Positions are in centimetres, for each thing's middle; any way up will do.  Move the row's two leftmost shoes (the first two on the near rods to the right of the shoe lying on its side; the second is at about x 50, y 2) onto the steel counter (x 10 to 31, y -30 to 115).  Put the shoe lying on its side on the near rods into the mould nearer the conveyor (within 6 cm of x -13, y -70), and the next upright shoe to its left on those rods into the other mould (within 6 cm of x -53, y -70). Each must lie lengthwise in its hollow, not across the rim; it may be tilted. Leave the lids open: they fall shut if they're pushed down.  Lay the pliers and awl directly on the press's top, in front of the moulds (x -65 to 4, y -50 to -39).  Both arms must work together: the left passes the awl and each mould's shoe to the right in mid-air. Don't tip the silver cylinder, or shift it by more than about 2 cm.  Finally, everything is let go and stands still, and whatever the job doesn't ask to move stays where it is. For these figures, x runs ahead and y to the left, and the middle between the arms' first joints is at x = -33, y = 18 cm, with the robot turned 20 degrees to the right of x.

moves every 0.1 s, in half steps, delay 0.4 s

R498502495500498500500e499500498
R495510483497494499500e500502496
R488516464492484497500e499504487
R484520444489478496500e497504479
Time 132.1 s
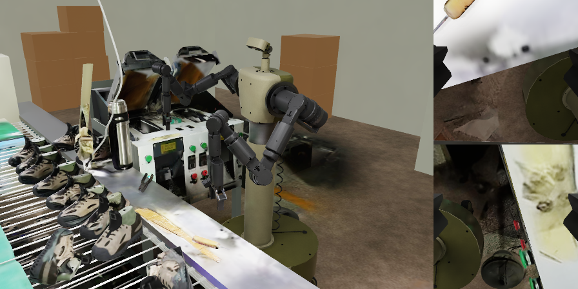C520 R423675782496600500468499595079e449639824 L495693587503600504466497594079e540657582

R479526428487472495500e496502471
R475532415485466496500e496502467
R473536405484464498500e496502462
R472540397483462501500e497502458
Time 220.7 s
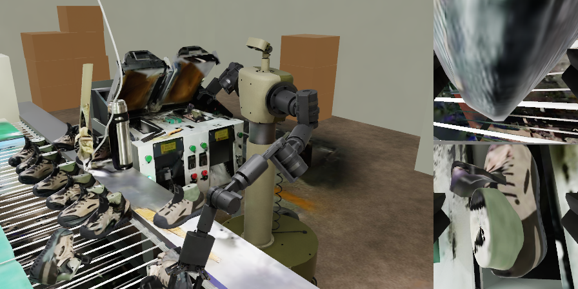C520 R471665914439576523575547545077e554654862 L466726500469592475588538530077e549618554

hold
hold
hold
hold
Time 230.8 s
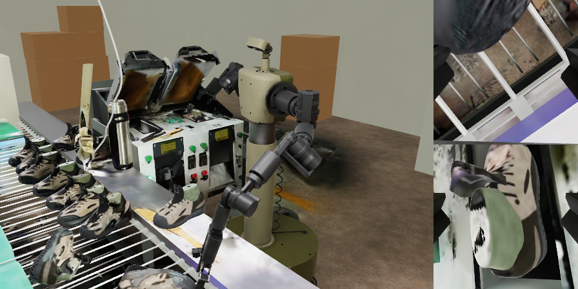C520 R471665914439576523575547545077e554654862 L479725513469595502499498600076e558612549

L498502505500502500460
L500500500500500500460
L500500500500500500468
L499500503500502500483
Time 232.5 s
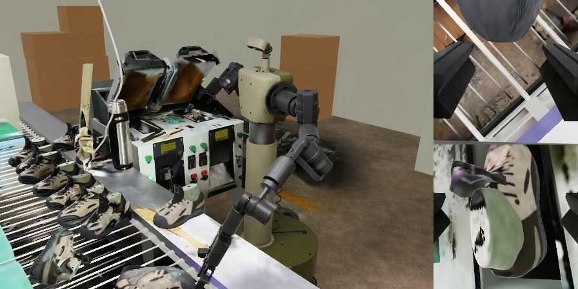C520 R471665914439576523575547545077e554654862 L480723510459591502509502600057e568614546

hold
hold
L489504500
L477506503
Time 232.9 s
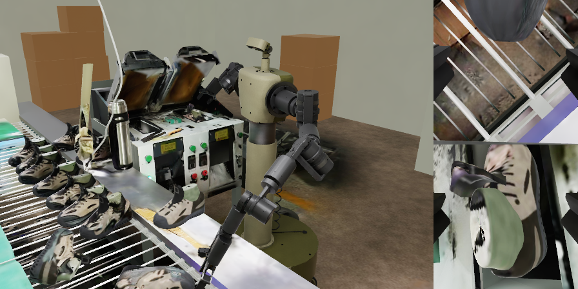C520 R471665914439576523575547545077e554654862 L480722509459591502509502600076e568613546

L472506506
L474506505
L477506503498500501500
L479506503
L481504502
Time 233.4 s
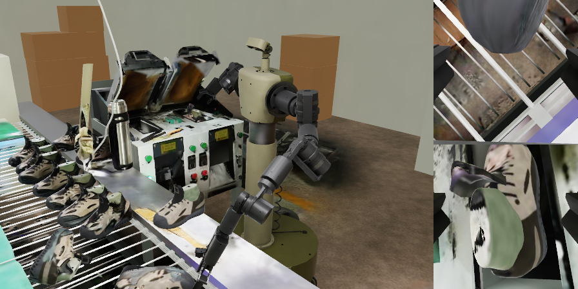C520 R471665914439576523575547545077e554654862 L477723510459591502510502600076e565614546

L482504504
L484504503
L486504502
L488504503
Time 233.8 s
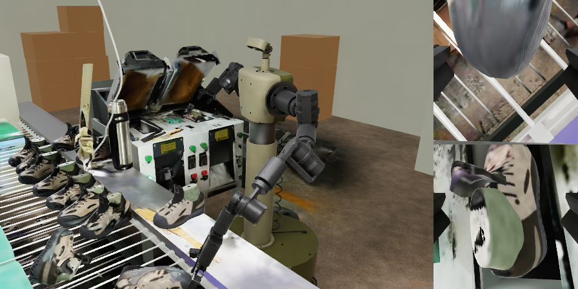C520 R471665914439576523575547545077e554654862 L472724510458591501509503599076e560616548

L488504503
L490502502
L492502501
L494502501
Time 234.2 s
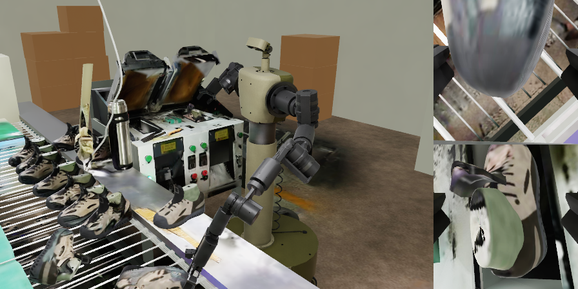C520 R471665914439576523575547545077e554654862 L469724511458591501509503600076e557618550

L492502501
L492502501
L495502502
L495502502
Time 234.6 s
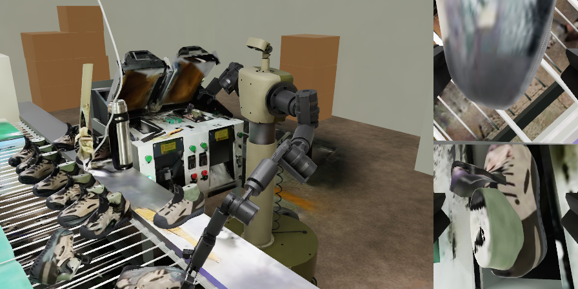C520 R471665914439576523575547545077e554654862 L467725511458591501509503600076e554619551

L494502501
L496502502
L496502502e500498500
L496500500
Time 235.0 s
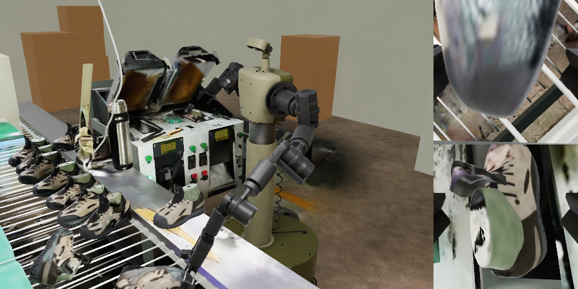C520 R471665914439576523575547545077e554654862 L466725511458591501509503600076e553620552

L494500501
L495500502498500501500
L495502502
L496500500
